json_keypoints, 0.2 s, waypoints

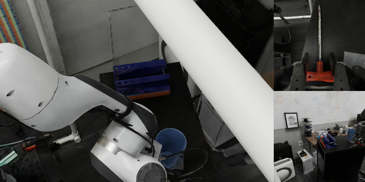R 403 -122 35, 4 49 -87, 100 -9 0, 40. Camera 244 -507 1035, 26 51 -82, 89 -45 0
{"arm": {"points": [398.2, -181.5, 138.9, 373.3, -119.6, 34.8, 433.0, -125.1, 34.5]}}

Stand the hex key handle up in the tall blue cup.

{"arm": {"points": [398.2, -183.6, 125.0, 374.9, -121.0, 21.1, 433.8, -127.2, 21.0]}}
